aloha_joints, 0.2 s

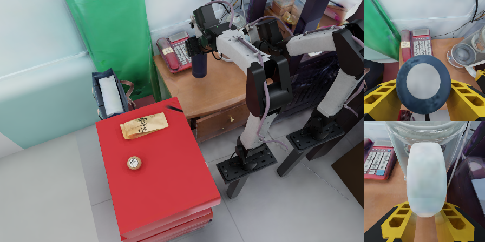R joints 12 95 50 5 6 3, 436 -71 112, 77 7 -63, 10 -99 1, 25. L joints 2 91 77 -36 5 4, 432 149 208, 64 -7 -76, -8 -100 2, 63. Camera -241 468 916, 48 -16 -86, -38 -92 -4
[0.027, 1.589, 1.345, -0.632, 0.088, 0.068, 0.67, 0.215, 1.651, 0.874, 0.083, 0.103, 0.055, 0.27]

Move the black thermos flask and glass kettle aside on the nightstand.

[0.027, 1.589, 1.345, -0.633, 0.088, 0.068, 0.61, 0.197, 1.732, 0.947, 0.095, 0.144, 0.077, 0.20]
